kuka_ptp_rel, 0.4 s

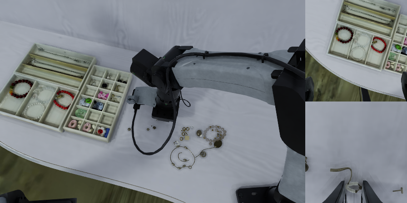R joints 46 117 81 -54 0 -29, 257 -43 13, 0 -2 -100, 97 -25 0, 19. L joints 13 77 97 -84 5 12, 273 360 300, 44 1 -90, 1 -100 0, 98. Camera 8 27 608, 44 -5 -90, -6 -100 3

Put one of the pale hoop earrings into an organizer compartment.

R: PTP_REL {A1 -0.04, A2 0.01, A3 0.24, A4 -0.03, A5 0.07, A6 -0.44}
R: GRIP(10.7)
